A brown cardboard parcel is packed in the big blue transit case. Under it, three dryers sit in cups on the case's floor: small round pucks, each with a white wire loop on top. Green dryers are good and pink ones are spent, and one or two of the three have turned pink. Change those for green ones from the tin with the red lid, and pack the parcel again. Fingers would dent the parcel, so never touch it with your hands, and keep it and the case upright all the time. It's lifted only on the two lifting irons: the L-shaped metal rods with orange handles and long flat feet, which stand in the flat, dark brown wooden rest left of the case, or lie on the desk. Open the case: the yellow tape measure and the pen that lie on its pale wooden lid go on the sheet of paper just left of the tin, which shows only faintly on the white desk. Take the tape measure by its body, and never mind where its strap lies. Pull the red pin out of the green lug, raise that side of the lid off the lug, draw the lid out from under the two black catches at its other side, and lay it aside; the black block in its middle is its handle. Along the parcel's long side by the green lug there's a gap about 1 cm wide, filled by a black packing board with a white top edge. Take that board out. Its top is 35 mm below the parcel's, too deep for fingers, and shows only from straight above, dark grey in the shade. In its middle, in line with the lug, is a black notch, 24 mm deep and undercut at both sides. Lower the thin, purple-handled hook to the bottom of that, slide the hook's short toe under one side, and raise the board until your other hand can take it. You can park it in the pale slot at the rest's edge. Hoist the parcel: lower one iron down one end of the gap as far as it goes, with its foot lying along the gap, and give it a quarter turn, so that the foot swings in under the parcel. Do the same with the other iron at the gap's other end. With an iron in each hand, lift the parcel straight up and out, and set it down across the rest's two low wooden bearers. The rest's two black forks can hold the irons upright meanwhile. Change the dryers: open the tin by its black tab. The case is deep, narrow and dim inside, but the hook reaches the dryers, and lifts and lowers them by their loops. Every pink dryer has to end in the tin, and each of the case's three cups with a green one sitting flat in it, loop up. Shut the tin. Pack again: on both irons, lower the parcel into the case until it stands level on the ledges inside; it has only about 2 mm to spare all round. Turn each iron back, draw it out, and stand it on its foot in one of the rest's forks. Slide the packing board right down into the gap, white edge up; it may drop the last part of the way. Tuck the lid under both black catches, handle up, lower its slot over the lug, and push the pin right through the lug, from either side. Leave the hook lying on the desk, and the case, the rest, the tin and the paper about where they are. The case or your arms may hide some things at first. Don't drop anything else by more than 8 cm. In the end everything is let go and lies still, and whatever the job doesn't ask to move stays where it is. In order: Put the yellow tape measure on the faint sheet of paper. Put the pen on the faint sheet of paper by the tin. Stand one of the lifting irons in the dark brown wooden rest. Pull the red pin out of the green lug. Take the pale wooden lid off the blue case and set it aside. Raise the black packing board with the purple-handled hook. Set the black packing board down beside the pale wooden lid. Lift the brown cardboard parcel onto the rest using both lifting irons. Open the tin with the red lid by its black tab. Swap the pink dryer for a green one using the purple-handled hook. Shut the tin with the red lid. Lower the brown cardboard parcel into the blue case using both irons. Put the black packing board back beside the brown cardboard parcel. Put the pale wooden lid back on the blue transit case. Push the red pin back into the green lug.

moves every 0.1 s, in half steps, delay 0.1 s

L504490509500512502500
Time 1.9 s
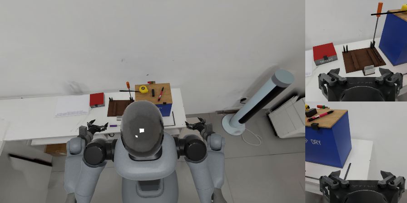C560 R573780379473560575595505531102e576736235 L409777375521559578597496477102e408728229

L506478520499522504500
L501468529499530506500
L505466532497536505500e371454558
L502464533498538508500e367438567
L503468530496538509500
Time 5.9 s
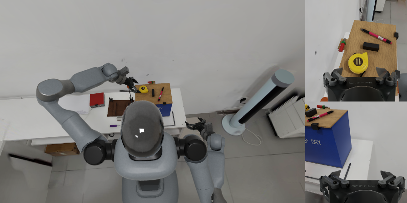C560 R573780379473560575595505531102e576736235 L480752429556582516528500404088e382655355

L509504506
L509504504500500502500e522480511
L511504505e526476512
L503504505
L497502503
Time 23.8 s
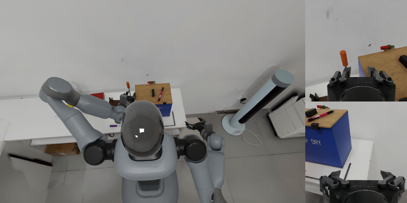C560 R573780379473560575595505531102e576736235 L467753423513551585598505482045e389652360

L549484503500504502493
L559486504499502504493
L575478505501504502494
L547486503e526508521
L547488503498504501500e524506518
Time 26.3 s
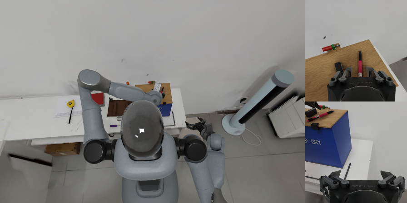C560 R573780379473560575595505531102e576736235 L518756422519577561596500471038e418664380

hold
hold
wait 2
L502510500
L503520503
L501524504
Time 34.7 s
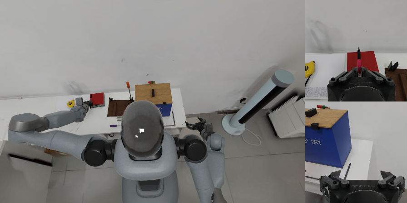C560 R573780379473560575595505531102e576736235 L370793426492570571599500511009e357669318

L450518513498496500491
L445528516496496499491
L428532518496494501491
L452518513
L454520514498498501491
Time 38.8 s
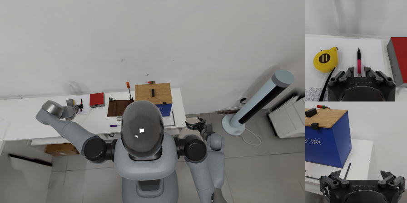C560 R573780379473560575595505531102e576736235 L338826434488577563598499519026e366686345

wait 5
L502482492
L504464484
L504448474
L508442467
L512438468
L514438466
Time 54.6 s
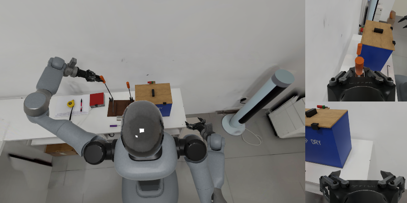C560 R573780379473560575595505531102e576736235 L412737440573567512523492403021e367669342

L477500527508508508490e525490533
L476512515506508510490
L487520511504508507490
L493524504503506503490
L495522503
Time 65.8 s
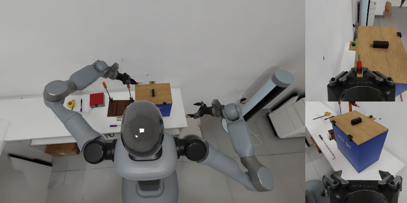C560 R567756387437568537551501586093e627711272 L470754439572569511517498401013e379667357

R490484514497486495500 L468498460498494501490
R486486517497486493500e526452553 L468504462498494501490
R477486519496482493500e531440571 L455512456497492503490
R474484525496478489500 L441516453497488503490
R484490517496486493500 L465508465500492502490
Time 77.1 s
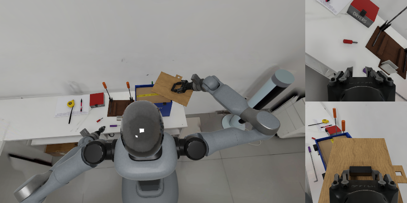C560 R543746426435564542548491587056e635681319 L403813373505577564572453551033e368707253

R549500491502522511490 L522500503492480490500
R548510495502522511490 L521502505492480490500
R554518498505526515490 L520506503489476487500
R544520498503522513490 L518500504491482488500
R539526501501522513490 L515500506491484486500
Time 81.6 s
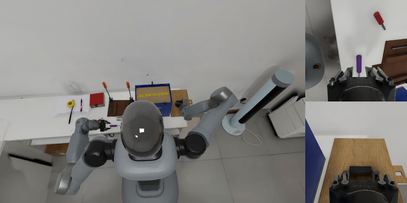C560 R563826442495570571600500507056e605692371 L415819379535588532494468595033e388747263

R497496505
R495498505
R495498505
R497496505
R497496505
R497498505
R497498505
R497496505
R497496505
R497496505500500500518
R497498503500500500518
R495498505500500500516
R494496507500500502506
R494494507
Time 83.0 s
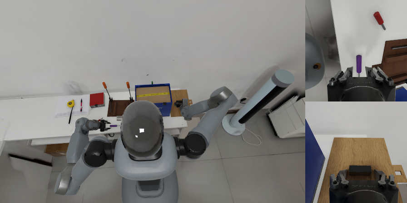C560 R563827441496571570600499507073e605691370 L415819379535588532494468595033e388748263

R496492509
R496492507
R496476499
R497458493
R494440490502488500500
R490428491500478500500
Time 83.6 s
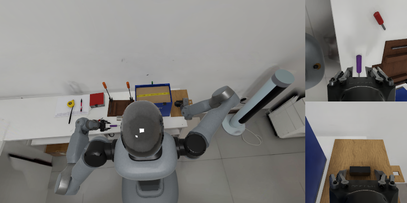C560 R563820439493571570599499510073e608686368 L415819379535588532494468595033e388748263

R489424502498472500500
R485424511498466500500
R486426517498464500493
R487426520499464498493
R486424523499464496490
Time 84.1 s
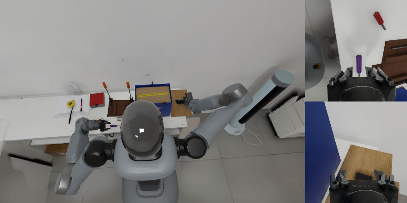C560 R559804439473575561591499541068e613670361 L415819379535588532494468595033e388748263

R488420526499464496494e508450473
R488420526499464494491e504454474
R487418528501468494493
R491444522503480497495
R489444520503478495493
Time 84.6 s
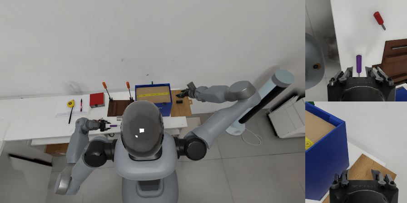C560 R556787443461577550576496565057e613658356 L415819379535588532494468595033e388748263

R483436510499468494494
R487444520503480497500
R491448520503480495494 L503510505
R483442510499466494495 L506520508
R478426526501462494491e478474507 L510530509
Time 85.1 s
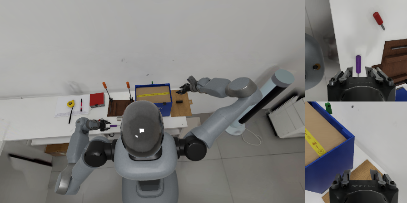C560 R553775442454580537556494583048e609651356 L415820380534588532494468594033e388748264

R475432527501464494494e477482511 L512532509
R467442525499464494492 L511530507
R461446526499462494495 L511526507
R453456524499462496500 L505516503498500500467
R452466522497464495500 L504506501500500500467
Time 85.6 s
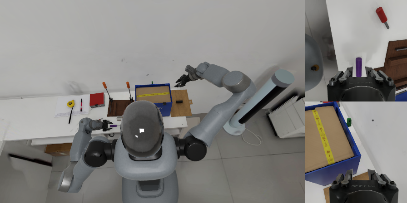C560 R545763446448584518525494597039e601648362 L418826382535588532494468595023e389751266

R467478517499478498500 L500502498500500500477
R469482517499482498500 L500502498500500500484
R469486509497480497500 L500502498498500500484
R462484514499480498500 L500502498498500500484
R473486512499484498500
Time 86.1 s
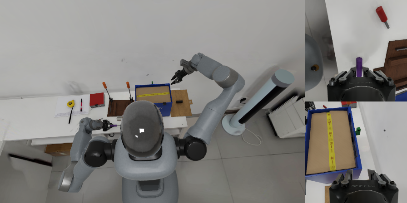C560 R538759448449586505506498600039e592649369 L418826382535588532494468595017e390751267

R477490511498486500500 Le507504497
R477490509500488500500 Le507504497
R482492508500492500500
R483492504498492500500
R483492504498492500500
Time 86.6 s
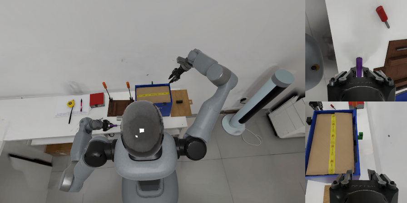C560 R535758449450587499498500600039e586651374 L418826382535588532494468595017e390751267

R480492506500492500500
R482492506500492500500
R487492503500494500500
R491494504
R494494501e506504499
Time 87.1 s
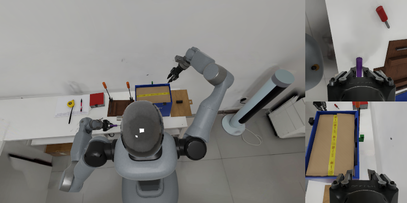C560 R533758450451587496494501600039e584652375 L418826382535588532494468595017e390751267

R494494501e506504499
R494494501
R494496499
R496494501
R496494501
R496494501
R496494501
R496494501
R496494501
R496496501
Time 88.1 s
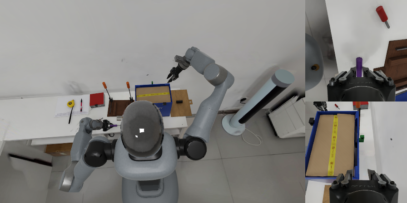C560 R532758450451587496493501600039e584652375 L418826382535588532494468595017e390751267

R498496500
hold
L500480500
L500458500
L487418503510512511490
L473392502516522520490
L465390502519526523490e438432483
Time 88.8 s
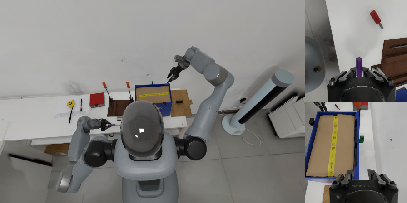C560 R532757450451587496493500600039e584652375 L413814380530590532503466594017e386746265

L462398503519526523490e441426482
L460406503517526523490
L466406506517528523490
L467408511519528523490
L467408517519526523490e468444488
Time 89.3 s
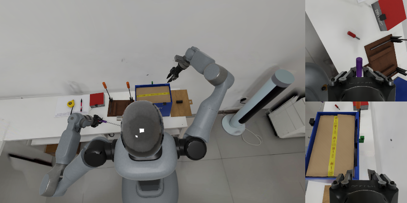C560 R532757450450587496493500600039e584652375 L401791381519590540533456584017e375732261

L472410522519526523490e464440498
L481408528519528523490
L493406537520526521490
L499402547520526521490
L511400558520528519490e456442539
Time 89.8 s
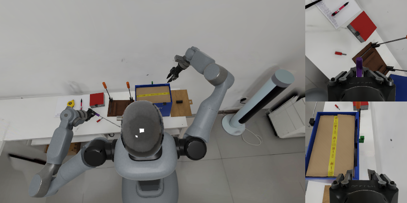C560 R532757450450587496493500600039e584652375 L394769389510586551559454566017e368722264

L520400564520526519490e450432546
L528404564519526517490
L534404566519526515490
L535402568520524513490
L536404564518524512490e470440559
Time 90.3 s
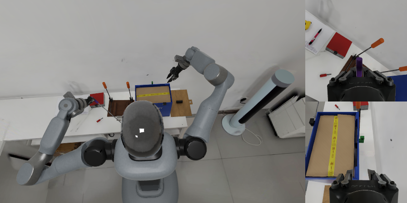C560 R532757450450587496493500600039e584652375 L399744406509578562578456544017e359709277

L535402560518524512490e475440554
L534400555518524512490
L538398548518524510490
L541394543518524510490
L553398537516524512490
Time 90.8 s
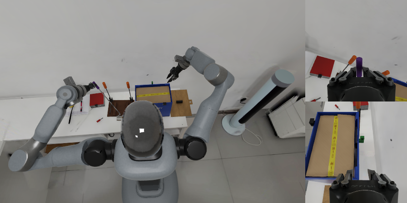C560 R532757450450587496493500600039e584652375 L407719419514569571590461520017e354696290

L562400535516524512490
L575408532515524514490
L582416528513520513490
L593426522513518513490
L600434521514516511490
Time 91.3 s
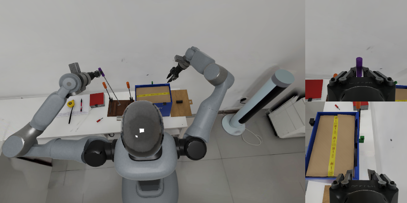C560 R532757450450587496493500600039e584652375 L424697428519561577596471500017e354680304

L593452516510514511490
L582464511506512510490
L576470508506510508490
L551480504505506505490
L551484504503506505490
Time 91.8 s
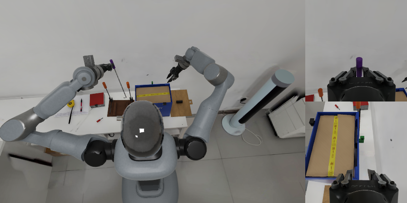C560 R532757450450587496493500600039e584652375 L441687432520557580597479490017e358664316

L564482507504506507490
L576478508506508510490
L553488502503506505490
L551488502503504505490
L564486507503506507490
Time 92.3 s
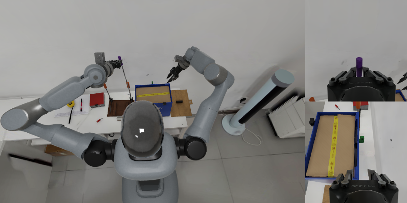C560 R532757450450587496493500600039e584652375 L454683435519555582598486487017e364654325

L581482507504508509490
L551488504503504505490
L551492502503504505490
L564490507503504505490
L581488507504508507490
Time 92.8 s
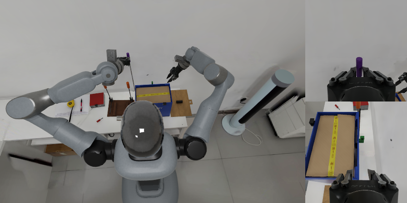C560 R532757450450587496493500600039e584652375 L470679438519553583598492483017e373644334

L551492502503504505490
L549494501503504507490
L565492505504504507490e546484548
L579490506504506507490e557484556
L553498502501504504490
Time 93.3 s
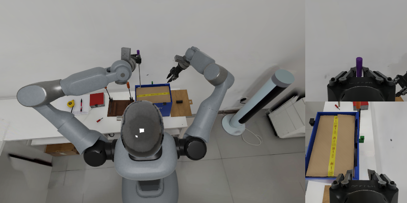C560 R532757450450587496493500600039e584652375 L485676440518550585598499480017e385637344

L552496504503504505490
L564498507504504507490
L579498506504506509490e565488546
L551498504503504505490e541504536
L552504504503504505490
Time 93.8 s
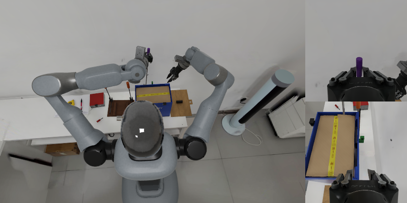C560 R532757450450587496493500600039e584652375 L498674443517548586597506477017e398633353

L564508507504504509490
L579512504504506509490
L548506505503502505490
L538516503503502507490
L544522506504502509490e545508529
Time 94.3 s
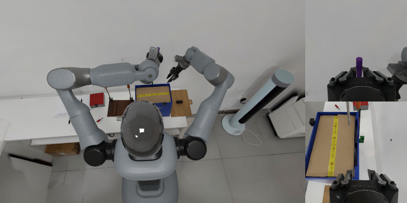C560 R532757450450587496493500600039e584652375 L511675446516544588596513476017e410632359

L535522500501502506490e531512526
L521526497500502502490
L517530498501502502490
L519542496501504506490
L512528495
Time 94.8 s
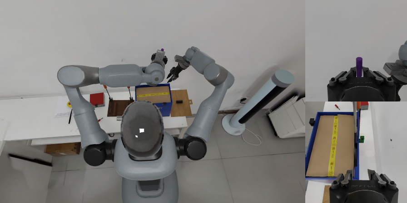C560 R532757450450587496493500600039e584652375 L517681447515543589595517476017e416634363

L506524493
L506524493
L506528493
L506522493
L506520493
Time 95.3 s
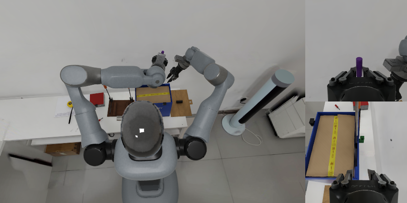C560 R532757450450587496493500600039e584652375 L517685448515543589595518476017e417635365

L506520493
L506520491
L506520491
L506516491
L506512493
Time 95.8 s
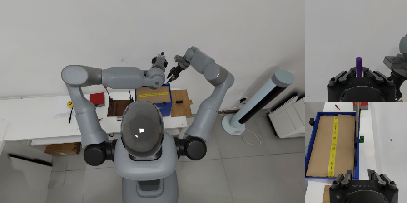C560 R532757450450587496493500600039e584652375 L517687448515543589595518476017e417636366

L506508493
L506508491
L506508491
L506508493
L506508493
L506508493
L506508493
L506508493
L506506493
L503504495
hold
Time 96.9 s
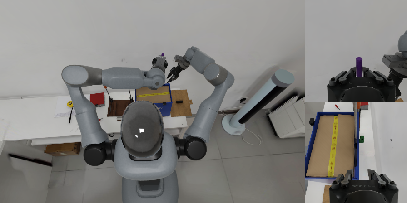C560 R532757450450587496493500600039e584652375 L518688447515543589595518475017e418636366

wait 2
L500508498
L500512498
L500520498
L502522499
L500524500
